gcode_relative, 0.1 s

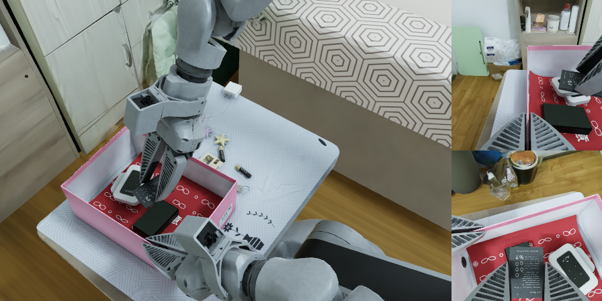R 562 166 134, 11 40 -91, 97 -25 1, 43. L 497 249 101, 85 6 -52, 7 -100 0, 4. Camera 191 442 787, 37 -50 -78, -80 -60 0

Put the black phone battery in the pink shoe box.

T1 G91 G1 X-0.9 Y3.0 Z-4.4 A0.4 B0.2 C0.6 S0.0
T2 G91 G1 X0.0 Y0.0 Z0.0 A0.0 B0.0 C0.0 S0.0
